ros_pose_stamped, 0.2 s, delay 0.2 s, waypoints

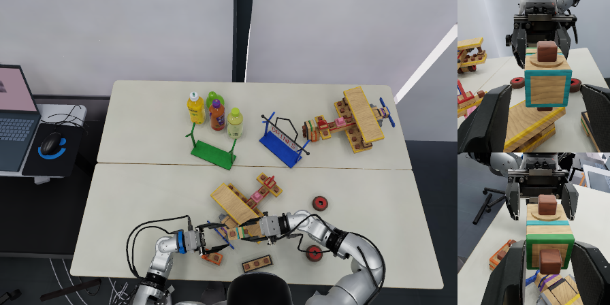R 220 23 172, -14 96 -26, 97 18 17, 31. L 212 76 165, 18 -98 9, -97 -19 -17, 49. Camera 41 49 1048, 44 2 -90, 2 -100 -2
right_pose: {position: {x: 0.2204, y: 0.0228, z: 0.1717}, orientation: {x: -0.466, y: -0.641, z: -0.438, w: 0.425}}
right_gripper: {position: 0.0308}
left_pose: {position: {x: 0.2120, y: 0.0761, z: 0.1652}, orientation: {x: 0.480, y: -0.476, z: 0.603, w: 0.424}}
left_gripper: {position: 0.0492}

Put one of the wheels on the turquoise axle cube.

right_pose: {position: {x: 0.2200, y: 0.0235, z: 0.1719}, orientation: {x: -0.461, y: -0.645, z: -0.438, w: 0.423}}
right_gripper: {position: 0.0170}
left_pose: {position: {x: 0.2142, y: 0.0601, z: 0.1632}, orientation: {x: 0.487, y: -0.476, z: 0.599, w: 0.422}}
left_gripper: {position: 0.0490}
